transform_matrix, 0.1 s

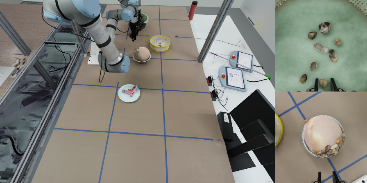R 322 8 211, 0 0 -100, -51 -86 0, 27. L 314 660 17, 0 0 -100, -96 27 0, 28. Camera 422 -1139 995, -3 58 -82, 100 6 0
right matrix: 0.860 -0.510 -0.003 0.322 -0.510 -0.860 -0.002 0.008 -0.001 0.003 -1.000 0.211; gripper: 0.027
left matrix: -0.270 -0.963 0.002 0.314 -0.963 0.270 0.004 0.660 -0.004 0.000 -1.000 0.017; gripper: 0.028

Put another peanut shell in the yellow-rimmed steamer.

right matrix: 0.860 -0.510 -0.003 0.322 -0.510 -0.860 -0.002 0.008 -0.002 0.003 -1.000 0.211; gripper: 0.028
left matrix: -0.270 -0.963 0.002 0.315 -0.963 0.270 0.003 0.658 -0.003 -0.002 -1.000 0.017; gripper: 0.025
